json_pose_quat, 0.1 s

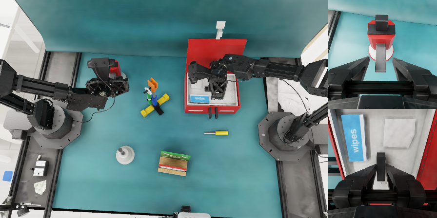R 175 -168 89, -1 6 -100, 100 3 0, 16. L 165 241 140, 70 8 -71, 12 -99 1, 41. Camera -254 9 988, 34 2 -94, 5 -100 0
{"right": {"position": [0.175, -0.168, 0.089], "rotation": [0.022, -0.698, -0.716, -0.018], "gripper": 0.016}, "left": {"position": [0.165, 0.241, 0.140], "rotation": [0.020, -0.922, -0.059, -0.383], "gripper": 0.041}}

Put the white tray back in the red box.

{"right": {"position": [0.174, -0.170, 0.084], "rotation": [0.020, -0.695, -0.718, -0.013], "gripper": 0.000}, "left": {"position": [0.165, 0.240, 0.140], "gripper": 0.042}}
